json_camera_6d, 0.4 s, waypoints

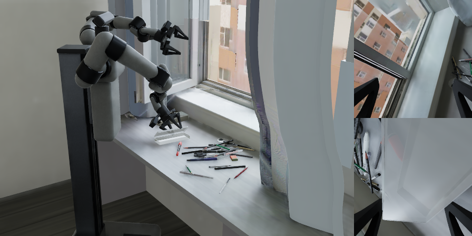R -5 59 2081, 59 81 -8, -50 44 74, 74. L 26 -339 1941, 91 40 -9, -40 82 -41, 89. Camera 822, 0 -94 -34
{"right": {"position": [-0.005, 0.059, 2.081], "rotation": [-0.632, 0.399, -0.664, -0.505, 0.438, 0.744], "gripper": 0.074}, "left": {"position": [0.026, -0.339, 1.941], "rotation": [0.088, -0.412, -0.907, -0.403, 0.818, -0.411], "gripper": 0.089}}

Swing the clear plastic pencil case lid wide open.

{"right": {"position": [-0.011, 0.061, 2.084], "rotation": [-0.616, 0.380, -0.690, -0.506, 0.481, 0.716], "gripper": 0.090}, "left": {"position": [0.025, -0.338, 1.941], "rotation": [0.088, -0.411, -0.907, -0.403, 0.818, -0.410], "gripper": 0.089}}
